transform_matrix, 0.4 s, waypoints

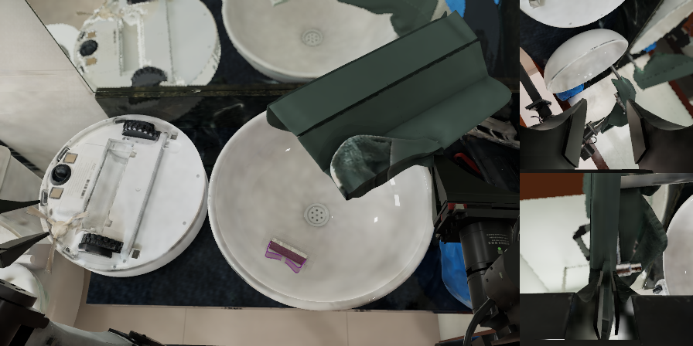R 250 -185 381, 99 -3 -13, -13 3 -99, 9. L 204 407 294, 55 -47 -69, 82 17 54, 47. Camera -2 7 930, 41 8 -91, 3 -100 -7
right matrix: -0.035 -0.133 0.990 0.250 -0.999 0.026 -0.032 -0.185 -0.021 -0.991 -0.134 0.381; gripper: 0.009
left matrix: 0.136 0.825 0.549 0.204 0.865 0.171 -0.472 0.407 -0.484 0.539 -0.690 0.294; gripper: 0.047

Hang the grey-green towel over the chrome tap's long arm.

right matrix: -0.059 -0.110 0.992 0.278 -0.998 0.040 -0.055 -0.163 -0.033 -0.993 -0.112 0.316; gripper: 0.000
left matrix: 0.137 0.825 0.549 0.204 0.865 0.171 -0.472 0.407 -0.483 0.539 -0.690 0.294
